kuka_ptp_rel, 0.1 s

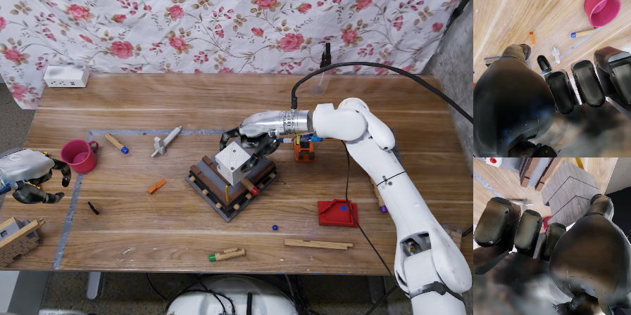R joints -5 -36 -45 -73 5 32 57, 542 -2 259, -48 48 -73, -72 -69 2, 59, tips -4 -138 242, -5 -212 242, 9 -150 145, 31 -152 139, 49 -153 126. L joints 91 68 -46 -105 5 -27 -45, 446 397 272, -2 -26 -97, 100 -6 0, 15, tips -30 158 223, -29 183 220, -17 159 128, 3 163 122, 21 171 111. Camera 109 -12 1041, 49 1 -87, 2 -100 0

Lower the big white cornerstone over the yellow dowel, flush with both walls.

R: PTP_REL {A1 -0.04, A2 0.24, A3 -0.10, A4 -0.14, A5 -0.14, A6 -0.24, A7 -0.28}
R: GRIP(14.5)
L: GRIP(17.4)
